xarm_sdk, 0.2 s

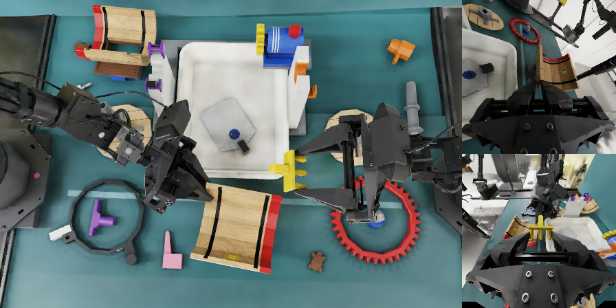R -15 -96 192, -1 92 -39, 100 1 0, 52. L -27 53 78, -39 -82 -42, -85 14 51, 8. Camera -176 0 785, 30 2 -95, 3 -100 -1
right.set_servo_cartesian([-15.3, -95.9, 192.5, -180.0, -67.3, 90.3])
right.set_gripper_position(636)
left.set_servo_cartesian([-26.9, 52.7, 77.8, 129.6, -48.3, -57.4])
left.set_gripper_position(95)

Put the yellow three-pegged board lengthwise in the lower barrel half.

right.set_servo_cartesian([-26.4, -64.6, 206.4, -194.1, -61.3, 109.0])
right.set_gripper_position(504)
left.set_servo_cartesian([-26.6, 52.8, 77.9, 129.8, -48.2, -57.5])
left.set_gripper_position(0)
